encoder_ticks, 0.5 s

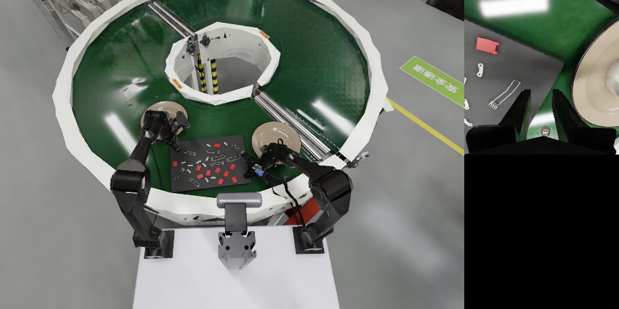R joints 29 100 -56 34 46 50, 255 -67 29, -2 44 -90, 73 62 29, 0. L joints -8 106 -88 0 65 52, 409 248 90, 20 -4 -98, 84 51 16, 23. Camera -138 11 997, 46 -2 -89, -4 -100 0
2375,3180,1412,2438,2572,2621,0,1959,3259,1045,2047,2789,2638,23

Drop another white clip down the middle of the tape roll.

2378,3197,1423,2442,2550,2614,0,1879,3232,1184,2054,2797,2737,23
